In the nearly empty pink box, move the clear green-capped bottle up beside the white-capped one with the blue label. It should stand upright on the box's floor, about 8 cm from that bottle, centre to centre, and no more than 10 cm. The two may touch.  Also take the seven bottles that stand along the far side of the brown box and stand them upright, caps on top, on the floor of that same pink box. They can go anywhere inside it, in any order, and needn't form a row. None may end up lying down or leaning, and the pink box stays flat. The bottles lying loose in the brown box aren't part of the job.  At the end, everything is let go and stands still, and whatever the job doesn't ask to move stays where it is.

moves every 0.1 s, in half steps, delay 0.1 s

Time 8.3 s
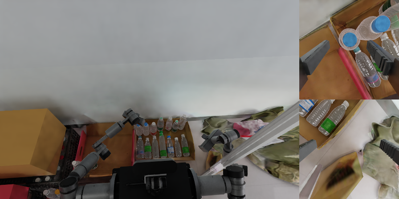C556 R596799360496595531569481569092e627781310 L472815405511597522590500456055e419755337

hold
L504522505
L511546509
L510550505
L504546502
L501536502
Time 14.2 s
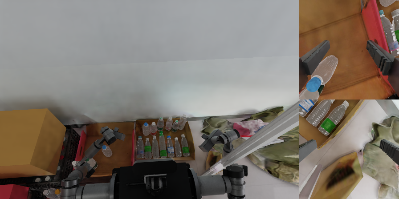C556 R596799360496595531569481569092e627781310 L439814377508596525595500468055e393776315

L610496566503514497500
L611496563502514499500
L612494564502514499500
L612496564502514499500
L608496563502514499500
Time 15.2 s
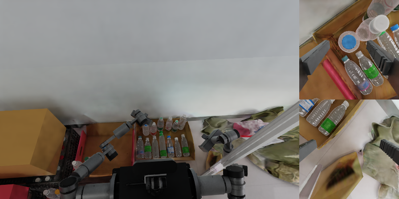C556 R596799360496595531569481569092e627781310 L490813406515596525585500448055e431753335

hold
hold
L500524500
L500548500
L499554498
L500548500
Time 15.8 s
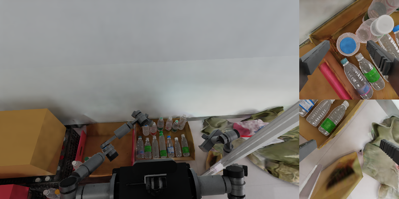C556 R596799360496595531569481569092e627781310 L490819406516596525585500448055e431753335

L500536500502502499500
L500524500
L500512500500500500460
L500502500500500500460
L500500500500500500460
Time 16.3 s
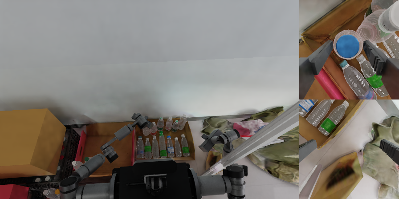C556 R596799360496595531569481569092e627781310 L490826406516595525585500447038e431756333

L500500500500500500469
L500500500500500500472
L500500500500500500472
L500472500500500500472
L500444500
L500408500
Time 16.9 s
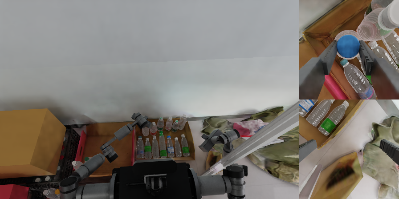C556 R596799360496595531569481569092e627781310 L489823405515596525585500447029e431755334

L501380502
L481372487500496500490
L465376475502494499490
L431416451501490502490
L407448433501486502490
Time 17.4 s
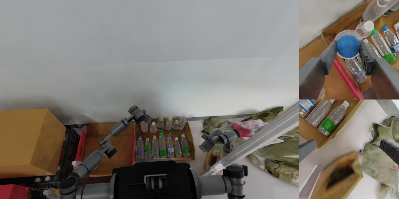C556 R596799360496595531569481569092e627781310 L483790400515595527587500451029e425752337

L395482422500482500490
L395500419500482500490
L394510418500482500490
L394516418500482500490
L396528421500484500490
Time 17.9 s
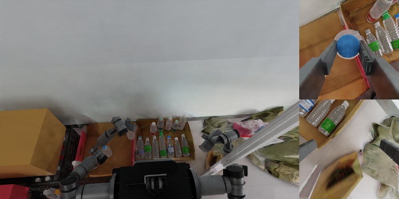C556 R596799360496595531569481569092e627781310 L457789380511595528594500465029e410765329

L398538419500484500490
L404558427500484500490
L411578432500484500490
L437600449498488501490
L456614464498494501490
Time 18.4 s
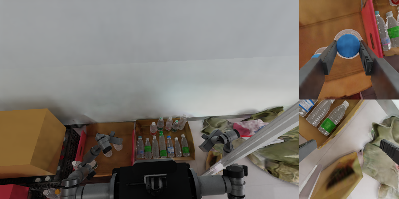C556 R596799360496595531569481569092e627781310 L431807361506595530598500480029e392781307

L476596481
L491574492
L500548497
L499532498
L500520500
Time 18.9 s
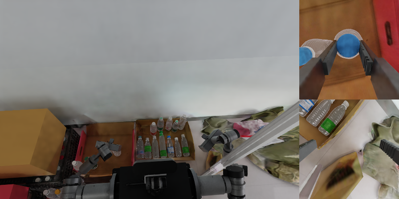C556 R596799360496595531569481569092e627781310 L429825358506595530598500481029e383786292

L500514500
L500508500
hold
hold
hold
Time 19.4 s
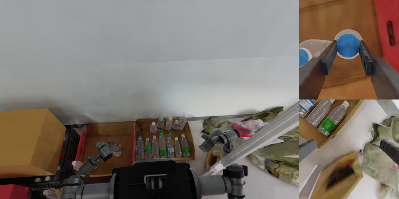C556 R596799360496595531569481569092e627781310 L429826359506595530598500481029e383786291

L498498501500498500527
L500498500500498500527
L500500500500500500522
L500500500500500500509
hold
hold
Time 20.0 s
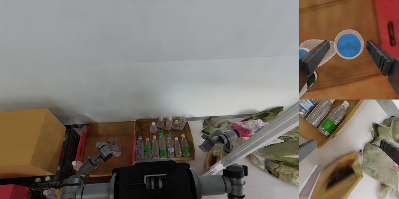C556 R596799360496595531569481569092e627781310 L428826359506595530598500481054e384786292

L500472500
L500442500
L534428524502506499500
L569426543502512499500
L599454562503516500500
L616486572504518499500
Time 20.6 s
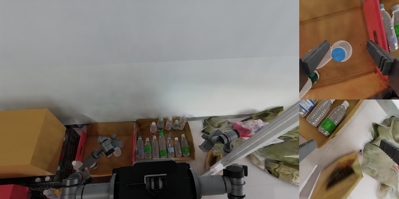C556 R596799360496595531569481569092e627781310 L438812365507595530597500476054e392782305

L623496574503520497500
L621494575503520497500
L620494573504520499500
L621494572503520500500
L623494574502520499500
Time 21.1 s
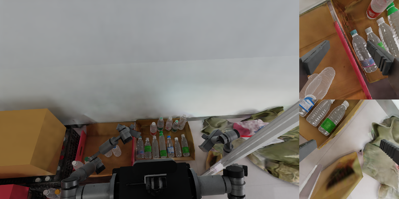C556 R596799360496595531569481569092e627781310 L469812384513594530591500459054e412773322

L621494575503520497500e592442539
L618494572503518497500e596436533
L620494568503518497500
L595492555503514497500
L570492540502510499500
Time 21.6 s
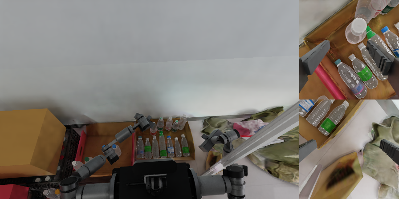C556 R596799360496595531569481569092e627781310 L502811403521593529582500443054e434756332

L534496521
L511494506
hold
hold
hold
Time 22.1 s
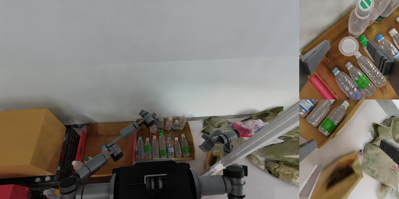C556 R596799360496595531569481569092e627781310 L506810406521593529581500441054e441749334

L502522499
L502544499
L499548498
L500544500
L500534500
L502522499
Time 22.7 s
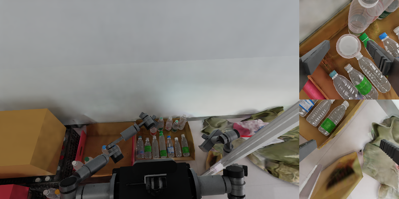C556 R596799360496595531569481569092e627781310 L506821406521593529581500441054e441751333

L500510500500500500460
L500502500500500500460
L500500500500500500460
L500500500500500500469
L500500500500500500472
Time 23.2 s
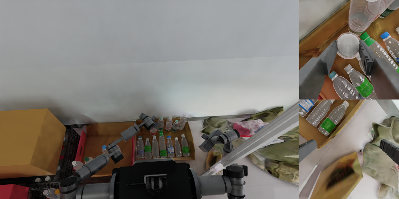C556 R596799360496595531569481569092e627781310 L506823406521593529581500441029e441752332

L500500500500500500472
L500474500500500500472
L500448500
L492412494
L485384489500498500490
L460388469500492500490
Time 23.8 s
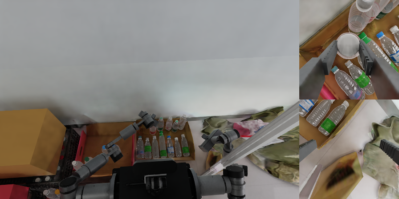C556 R596799360496595531569481569092e627781310 L504806404520594528581500441029e438752333

L438400453502486499490
L418428436500482500490
L407450427500480500490
L403466422501480502490
L401480419501478502490
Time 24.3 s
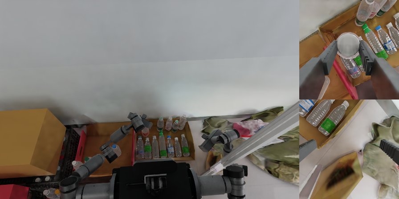C556 R596799360496595531569481569092e627781310 L483787387516593532590500456029e428759331

L399492418500478500490
L398496419500478500490
L399512418500478500490
L402526421500480500490
L421564436500484500490
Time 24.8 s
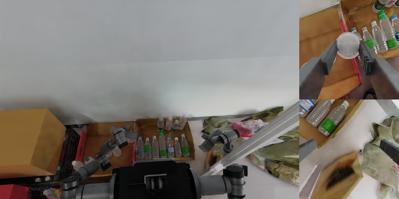C556 R596799360496595531569481569092e627781310 L459787368510593535596500473029e418772322

L441600451500488500490
L467618471498492501490
L487624488
L495596497
L497570497e493528437
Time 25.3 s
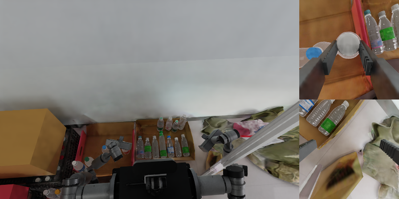C556 R596799360496595531569481569092e627781310 L448813359506593535598500481029e402786303

L499546498e511522448
L502530499
L500518500
L500514500
L500508500e513508481
